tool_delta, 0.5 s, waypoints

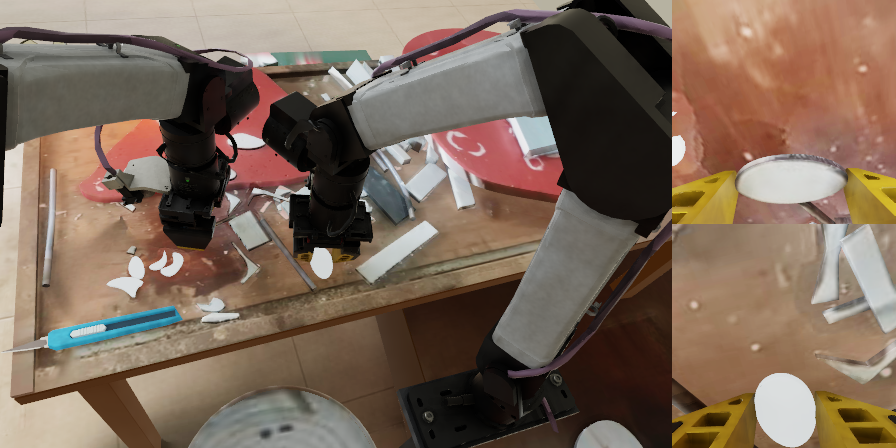R 63 546 359, 0 100 0, 100 0 5, 30. L -107 546 395, 0 100 0, 6 0 100, 54. Camera 558, 12 79 60, 99 -15 0

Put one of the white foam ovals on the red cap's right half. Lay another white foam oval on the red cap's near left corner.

R549486457500499492494 L525512459501500526493
